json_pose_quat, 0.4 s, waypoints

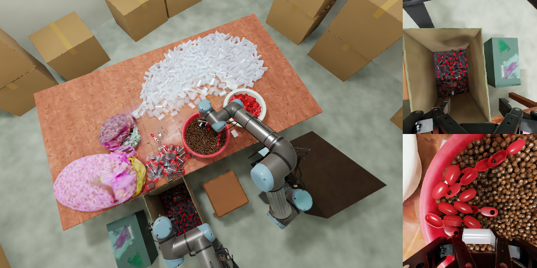R 748 -231 100, 0 -6 -100, -19 98 -6, 51. L 438 370 217, 8 19 -98, 37 91 21, 87. Camera 419 96 1349, 22 -19 -96, -66 -75 0
{"right": {"position": [0.748, -0.231, 0.100], "rotation": [0.000, 0.094, -0.995, 0.028], "gripper": 0.051}, "left": {"position": [0.438, 0.370, 0.217], "rotation": [0.020, 0.191, 0.976, 0.102], "gripper": 0.087}}

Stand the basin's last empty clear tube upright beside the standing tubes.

{"right": {"position": [0.743, -0.224, 0.128], "gripper": 0.012}, "left": {"position": [0.438, 0.370, 0.216], "gripper": 0.088}}
